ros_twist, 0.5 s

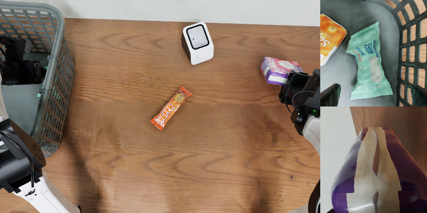R 469 -362 124, 81 -12 -57, -55 16 -82, 40. L 454 444 140, 42 -17 -89, -1 -98 18, 69. Camera 69 56 888, 36 0 -93, 2 -100 1

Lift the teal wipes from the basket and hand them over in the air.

right_twist: {linear: {x: -0.095, y: -0.099, z: -0.056}, angular: {x: -0.02, y: 0.02, z: -0.24}}
right_gripper: {position: 0.000}
left_twist: {linear: {x: 0.000, y: 0.000, z: -0.001}, angular: {x: 0.01, y: 0.00, z: -0.01}}
left_gripper: {position: 0.069}
